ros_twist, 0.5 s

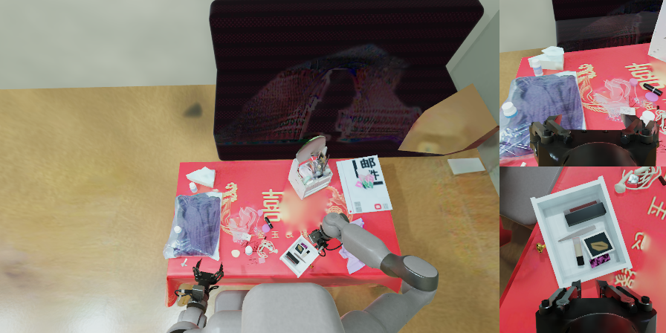R 397 -273 75, -4 10 -99, 89 46 1, 21. L 306 212 199, 82 -12 -56, -16 -99 -2, 88. Camera 62 21 1518, 48 1 -88, -1 -100 -2

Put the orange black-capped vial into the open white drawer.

right_twist: {linear: {x: 0.070, y: -0.075, z: -0.024}, angular: {x: 0.11, y: 0.05, z: -0.36}}
right_gripper: {position: 0.027}
left_twist: {linear: {x: 0.000, y: 0.000, z: 0.000}, angular: {x: 0.00, y: 0.00, z: 0.00}}
left_gripper: {position: 0.088}
